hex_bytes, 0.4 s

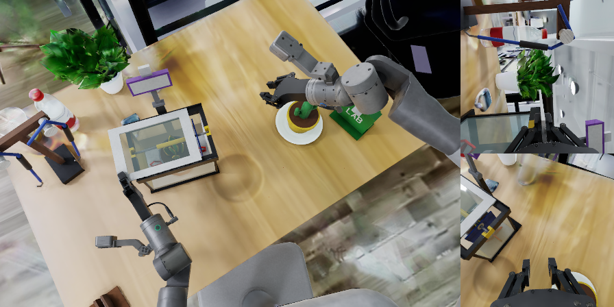R 90 716 394, -59 71 38, 54 0 84, 26. L -280 845 217, -57 0 82, 0 -100 0, 5. Camera 1025, 0 95 31, 100 0 0

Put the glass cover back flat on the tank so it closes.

800800800800800800A427FE7F58007F58057F8B7F
